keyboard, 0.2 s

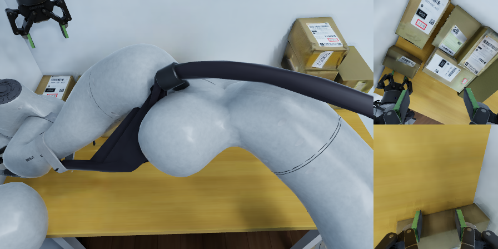R -462 692 452, -27 95 15, -96 -26 -5, 56. L -386 422 668, 1 100 -6, 80 3 60, 87. Camera 716, 1 76 65, 100 -1 0

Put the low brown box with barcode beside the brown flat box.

R> a1 w19 i1 e1 x1
